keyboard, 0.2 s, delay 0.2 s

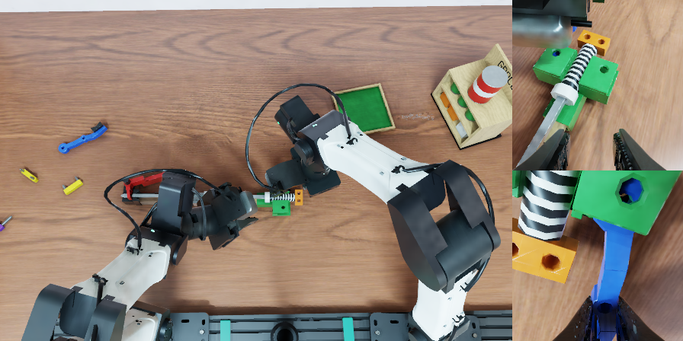R 86 867 286, 1 100 5, -36 -4 93, 14. L -45 839 205, 76 58 29, 37 -1 -93, 26. Camera 905, -3 94 33, 100 4 0

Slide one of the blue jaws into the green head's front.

R> f1 x14 L> a2 r2 w2 i1 z3
